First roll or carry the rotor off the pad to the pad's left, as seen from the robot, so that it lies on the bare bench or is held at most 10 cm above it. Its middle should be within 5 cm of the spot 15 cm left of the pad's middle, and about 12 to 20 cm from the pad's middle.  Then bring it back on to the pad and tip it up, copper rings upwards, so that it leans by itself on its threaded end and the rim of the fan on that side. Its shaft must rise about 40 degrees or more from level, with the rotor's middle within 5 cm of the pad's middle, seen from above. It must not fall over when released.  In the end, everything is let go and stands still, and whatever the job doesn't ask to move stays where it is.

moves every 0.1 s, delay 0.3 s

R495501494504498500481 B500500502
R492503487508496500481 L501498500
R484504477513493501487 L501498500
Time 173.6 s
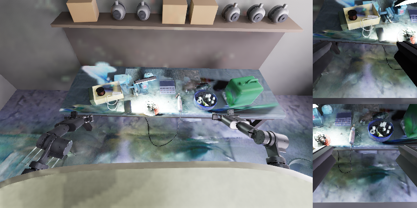C553 R600692377496567574600504502079e608637240 L395692371497567574600498505079e395637235 E500554

R479505469517492501500
R477507466518491501500
R477506465519490501500
R478506467516490500500
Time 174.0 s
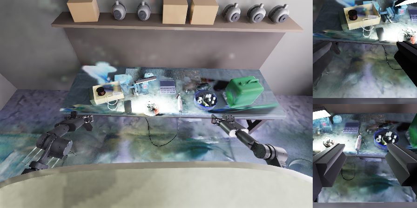C553 R594691371489553584599504511056e616635231 L395692371497567574600498505079e395637236 E500554

R478505471515491500500
R487502481512494500500
R489501486508495499500
R495501493504498499500
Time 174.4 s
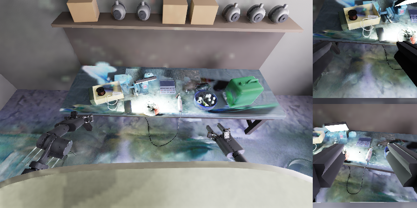C553 R585694357476530592597503525058e636628227 L395692371497567574600498505079e395637236 E500554

R499499498
R501501498
R501501498
hold
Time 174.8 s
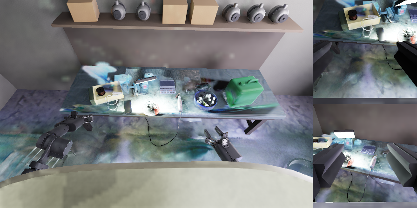C553 R581694352471521593595500530058e636628229 L395692371497567574600498505079e395638236 E500554

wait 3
R500507500e501506500 L500507500e500507500
R500514500e501513500 L500514500e500514500
R501518500e500516501 L500518500e500516500
R500517500e500516500 L500517500e500516500
R500518500e500518499 L500518500e500518500
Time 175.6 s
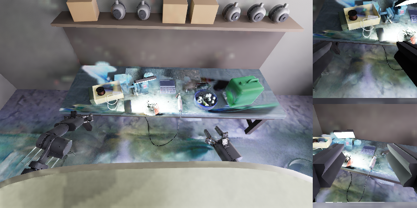C553 R581694352471520594595499530058e636627229 L395691371497566575600498505079e395637236 E500554

R500518500e500518500 L500518500e500518500
R500518499e500518500 L500518500e500518500
R500518500e500518500 L500518500e500518500
R500518500e500518500 L500518500e500518500
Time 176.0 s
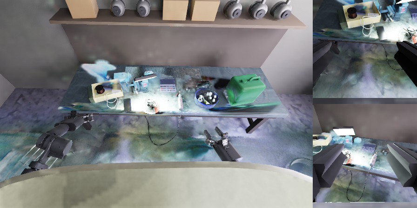C553 R581695352471521593595499530058e636627229 L395691371497566575600498505079e395637236 E500554

R500518500e500518500 L500518500e500518500
R500518500e500518500 L500518500e500518500
R500518500e500518500 L500517500e500518500
R500518500e500518500 L500517500e500518500
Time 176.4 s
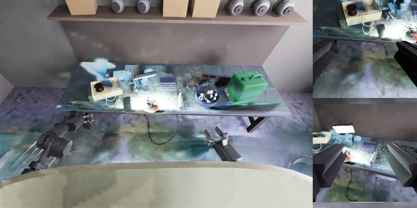C553 R581695352471521593595499530058e636627229 L395691371497566575600498505079e395637236 E500554

R500518500e500518500 L500518500e500518500
R500518500e500518500 L500519500e500518500
R500518500e500518500 L500518500e500518500
R500518500e500518500 L500518500e500518500
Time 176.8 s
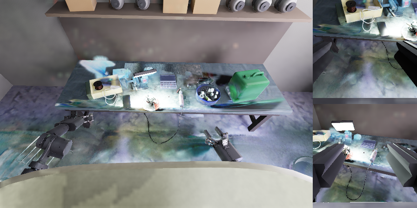C553 R581695352471521593595499530058e636627229 L395691371497566575600498505079e395637236 E500554

R500518500e500518500 L500518500e500518500
R500518500e500518500 L500518500e500518500
R500518500e500518500 L500518500e500518500
R500518499e500517500 L500518500e500518500
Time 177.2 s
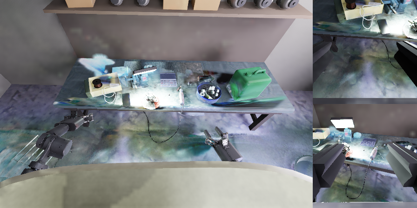C553 R581695352471521593595499530058e636627229 L395691371497566575600498505079e395637236 E500554

R500518500e500517499 L500518500e500518500
R500518500e500518500 L500518500e500518500
R500518500e501518500 L500518500e500518500
R500517500e500518500 L500518500e500518500
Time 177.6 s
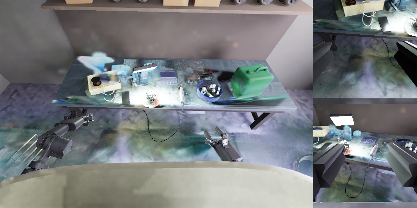C553 R581695352471521593595499530058e636627229 L395691371497566575600498505079e395637236 E500554

R500518500e500518499 L500518500e500518500
R500518500e500518500 L500518500e500518500
R500518500e500518500 L500518500e500518500
R500518500e500518500 L500518500e500518500
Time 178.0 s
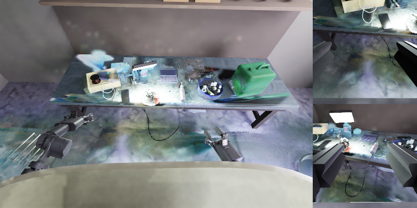C553 R581695352471521593595499530058e636627229 L395691371497566575600498505079e395637236 E500554

R500518500e500518500 L500518500e500518500
R500518500e500517500 L500518500e500518500
R500518500e500517500 L501518500e500518500
R500518500e500518500 L500518500e500518500
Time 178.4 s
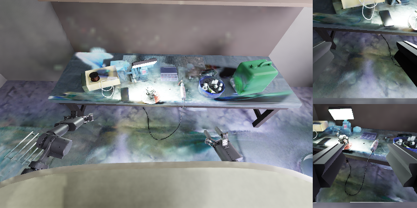C553 R581695352471521593595499530058e636627229 L395691371497566575600498505079e395637236 E500554

R500518500e500518500 L500518500e500518500
R500518500e500518500 L500518500e500518500
R500518500e500518500 L500518500e500518500
R500517501e500518500 L500518500e500518500
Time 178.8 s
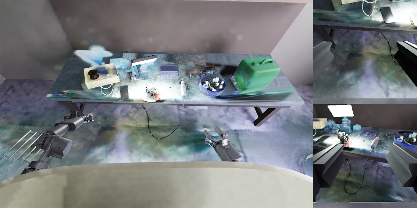C553 R581695352471521593595499530058e636627229 L395691371497566575600498505079e395637236 E500554

R500517500e500518500 L500518500e500518500
R500518500e500517500 L500518500e500518500
R500518500e500518500 L500518500e500518500
R500518500e500518500 L500518500e500518500
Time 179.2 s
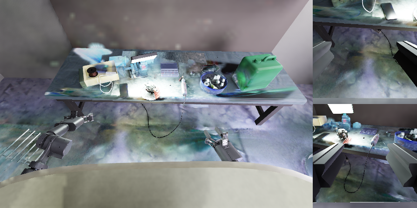C553 R581695352471521593595499530058e636627229 L395691371497566575600498505079e395637236 E500554

R501518500e500518500 L500518500e500518500
R500518500e500518500 L500518500e500518500
R500518500e500518500 L500518500e500518500
R500518500e500518500 L500518500e500518500
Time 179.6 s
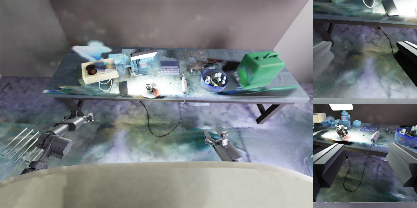C553 R581695352471521593595499530058e636627229 L395691371497566575600498505079e395637236 E500554

R500518500e500518500 L500518500e500518500
R500518500e500518500 L500518500e500518500
R501518500e500517500 L500518500e500518500
R500518500e500517500 L500518500e500518500
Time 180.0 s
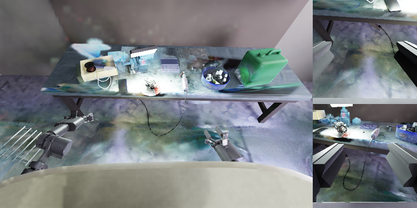C553 R581695352471521593595499530058e636627229 L395691371497566575600498505079e395637236 E500554

R500518500e500518500 L500518500e500518500
R500518500e500518500 L500518500e500518500
R500518500e500518500 L500518500e500518500
R500518501e500518500 L500518500e500518500
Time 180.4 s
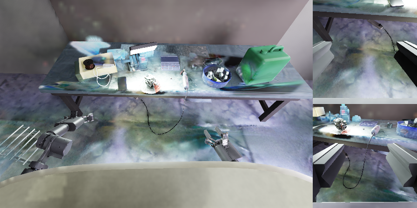C553 R581695352471521593595499530058e636627229 L395691371497566575600498505079e395637236 E500554

R500518500e500518500 L500518500e500518500
R500518500e501517500 L500518500e500518500
R500512500e500511500 L500512500e500512500
R500506500e500506500 L500506500e500506500
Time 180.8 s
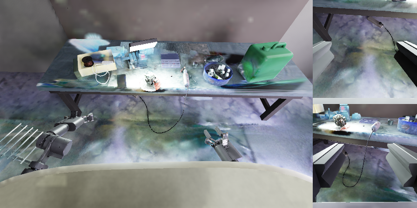C553 R581695352471521593595499530058e636627229 L395691371497566575600498505079e395637236 E500554

R500503500e501503500 L500503500e500503500
R500502500e501504499 L500502500e500504500
R500502500e502504499 L500503500e500505500
R499504500e502505499 L500503500e499506500
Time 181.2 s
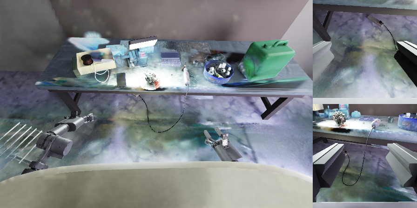C553 R581695352471521593595499530058e636628229 L395692371497566575600498505079e395637236 E500554

R500504500e501505499 L500504500e499505500
R500503500e501503499 L500503500e500504500
R500503500e501504499 L500503500e500505500
R500503500e502505499 L500503500e500506500
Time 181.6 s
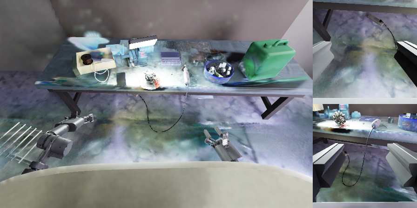C553 R581694352471520593595499530058e636628230 L395692371497567575600498505079e395637236 E500554

R500504500e501504500 L500504500e500505500
R500503500e501503500 L500503500e500504500
R500503500e501504499 L500503500e500505500
R501503501e502505499 L500503500e500506500
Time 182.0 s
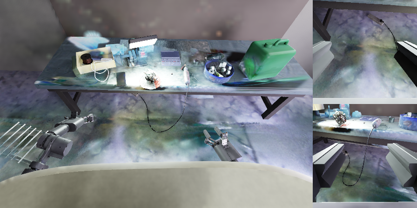C553 R580695352470520593595499530058e636628229 L395692371497567575600498505079e395637236 E500554

R500503500e501504499 L500504500e500504500
Re501502499 Le500503500
Re501502499 Le499503500
Re501502500 Le499503500
